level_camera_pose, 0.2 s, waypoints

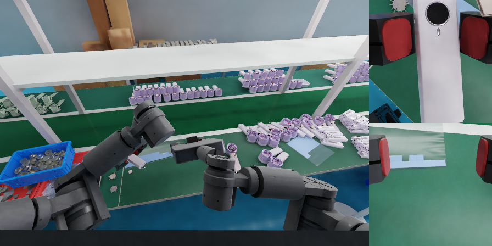R 4 626 522, -17 69 70, 97 -1 24, 106. L -279 662 464, -38 88 27, 63 3 77, 13. Base. Camera 847, 0 68 74, 100 0 0
R501656381483569570597499524106 L430666366462588527563503577013 B500500500

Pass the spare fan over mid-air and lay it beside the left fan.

R466658363451571551575503567106 L430666366463588528563502577004
